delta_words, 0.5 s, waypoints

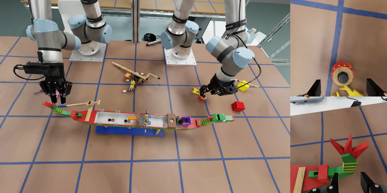R -361 516 257, 1 71 -70, -100 7 5, 37. L 432 638 401, 0 100 0, -98 0 -20, 71. Camera 706, 6 86 50, 100 -6 0

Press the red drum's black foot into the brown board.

R right 0 open 1 L left 1 down 50 near 1 tipnear 1 close 1
